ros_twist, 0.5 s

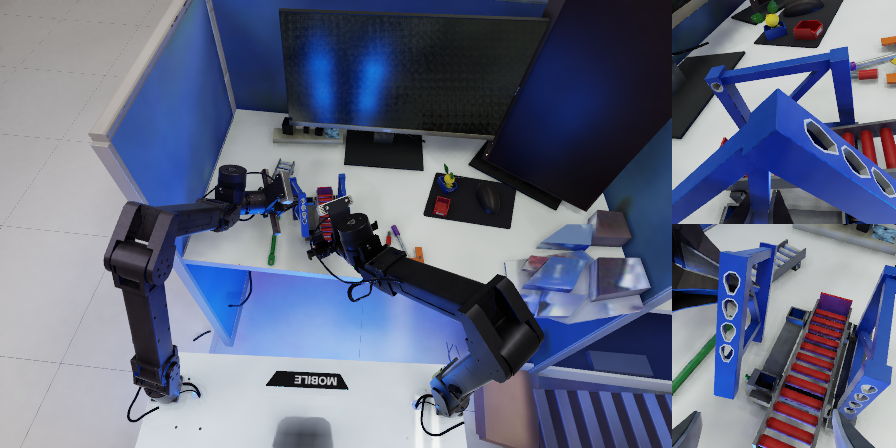R 346 -30 159, 75 43 -51, 49 -87 -1, 60. L 444 57 130, 38 -86 -34, -91 -27 -32, 7. Camera -171 -44 946, 56 0 -83, 4 -100 3

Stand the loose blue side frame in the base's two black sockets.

right_twist: {linear: {x: 0.000, y: 0.000, z: 0.000}, angular: {x: 0.00, y: 0.00, z: 0.00}}
right_gripper: {position: 0.060}
left_twist: {linear: {x: 0.012, y: -0.033, z: -0.020}, angular: {x: 0.07, y: -0.81, z: -0.30}}
left_gripper: {position: 0.000}
